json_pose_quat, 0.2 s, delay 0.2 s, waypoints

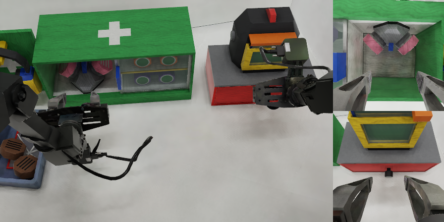R 394 -237 131, 64 -1 -77, -2 -100 -1, 59. L 412 228 135, 92 1 -39, -1 100 0, 59. Camera -104 59 826, 55 -4 -83, -7 -100 0
{"right": {"position": [0.394, -0.237, 0.131], "rotation": [0.001, -0.940, 0.010, -0.341], "gripper": 0.059}, "left": {"position": [0.412, 0.228, 0.135], "rotation": [0.551, -0.005, 0.834, 0.005], "gripper": 0.059}}

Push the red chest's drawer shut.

{"right": {"rotation": [-0.001, -0.939, 0.015, -0.343], "gripper": 0.060}, "left": {"position": [0.406, 0.229, 0.127], "rotation": [0.539, -0.008, 0.842, 0.006], "gripper": 0.060}}
